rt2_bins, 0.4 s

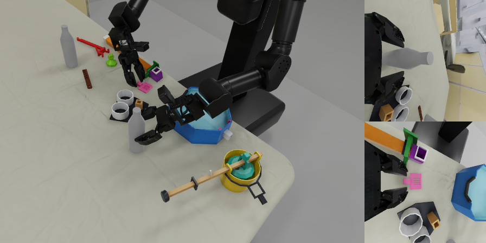R 380 -171 16, -15 40 -91, 93 36 0, 41. L 622 137 99, 74 -46 -50, -53 -85 0, 80. Camera 989 687 865, -52 -46 -72, -75 65 13

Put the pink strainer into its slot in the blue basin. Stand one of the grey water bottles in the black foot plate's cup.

0 128 129 129 128 128 128 255 129 129 128 128 128 128 193
